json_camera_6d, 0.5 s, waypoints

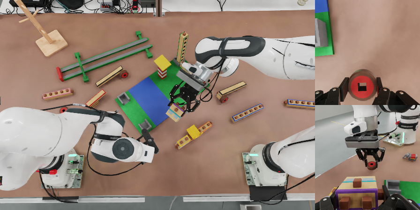R 84 25 873, -55 79 25, -73 -61 31, 75. L -87 238 963, 8 28 96, 54 79 -28, 51. Camera 1036, -1 -35 -94
{"right": {"position": [0.084, 0.025, 0.873], "rotation": [-0.399, 0.010, -0.917, -0.731, -0.608, 0.311], "gripper": 0.075}, "left": {"position": [-0.087, 0.238, 0.963], "rotation": [0.838, -0.538, 0.087, 0.539, 0.794, -0.283], "gripper": 0.051}}

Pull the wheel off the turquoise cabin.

{"right": {"position": [0.084, 0.024, 0.873], "rotation": [-0.392, 0.017, -0.920, -0.732, -0.611, 0.301], "gripper": 0.036}, "left": {"position": [-0.087, 0.247, 0.985], "rotation": [0.835, -0.545, 0.079, 0.541, 0.786, -0.300], "gripper": 0.012}}
